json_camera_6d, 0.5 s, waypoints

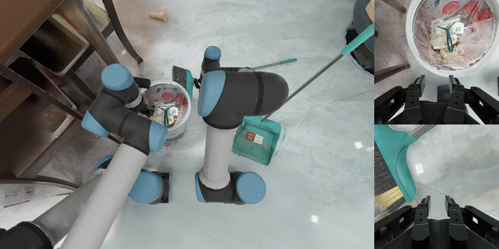R 96 -192 1146, -7 46 88, 96 26 -6, 28. L -183 -43 799, 2 30 95, 98 17 -7, 42. Camera 1139, -1 -31 -95
{"right": {"position": [0.096, -0.192, 1.146], "rotation": [0.255, -0.847, 0.467, 0.964, 0.260, -0.057], "gripper": 0.028}, "left": {"position": [-0.183, -0.043, 0.799], "rotation": [0.180, -0.941, 0.288, 0.984, 0.166, -0.071], "gripper": 0.042}}

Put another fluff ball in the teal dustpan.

{"right": {"position": [-0.057, -0.246, 1.175], "rotation": [0.157, -0.831, 0.534, 0.976, 0.212, 0.043], "gripper": 0.027}, "left": {"position": [-0.183, -0.043, 0.799], "rotation": [0.181, -0.940, 0.290, 0.983, 0.168, -0.070], "gripper": 0.042}}
